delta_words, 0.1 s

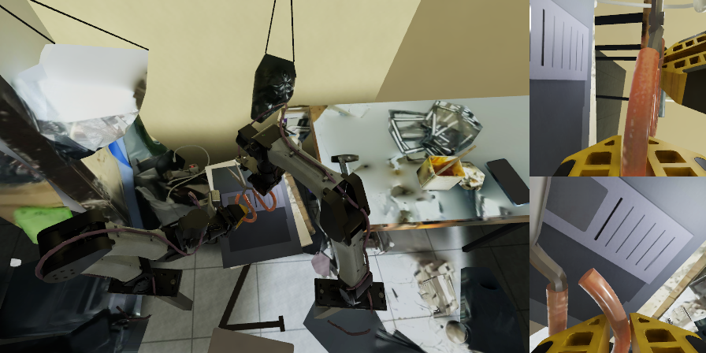R 18 819 432, 1 100 -1, 68 0 74, 12. L -51 836 361, 78 27 56, 25 -96 12, 10. Camera 947, 1 86 50, 100 -1 0

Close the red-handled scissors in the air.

R right 3 up 1 near 2 tipaway 0 close 12 L right 3 up 6 away 16 tipaway 2 ccw 13 close 4
